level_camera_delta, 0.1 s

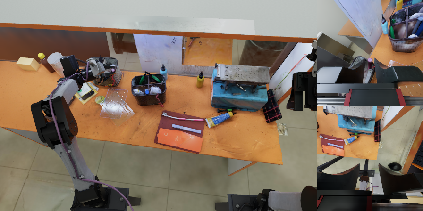R 377 535 261, 2 88 47, 100 -1 -4, 62. L -285 723 576, 86 20 46, 34 45 -83, 30. Camera 854, -8 89 46, 100 8 0

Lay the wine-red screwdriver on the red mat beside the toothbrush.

R500500500500500500499 L500502501499499500501
